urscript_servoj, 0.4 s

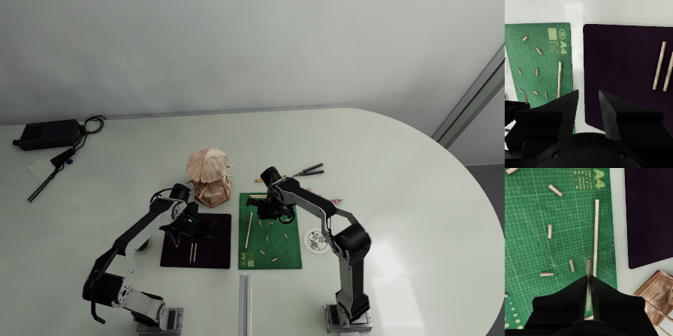R joints 30 112 74 -37 -19 40, 321 -38 70, 3 40 -92, 14 91 40, 3. L joints -14 90 53 -47 29 -15, 242 139 96, -4 -49 -87, 1 87 -50, 25. Camera -106 -19 1015, 56 0 -83, -2 -100 -2
servoj([0.5250, 1.9570, 1.2867, -0.6516, -0.3401, 0.7064]) # right
rq_move(247) # right
servoj([-0.2428, 1.5733, 0.9223, -0.8245, 0.5047, -0.2554]) # left
rq_move(183) # left

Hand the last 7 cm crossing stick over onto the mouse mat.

servoj([0.6359, 1.8038, 1.0243, -0.3617, -0.4752, 0.8075]) # right
rq_move(255) # right
servoj([-0.2426, 1.6151, 0.8721, -0.5919, 0.7848, -0.3284]) # left
rq_move(179) # left
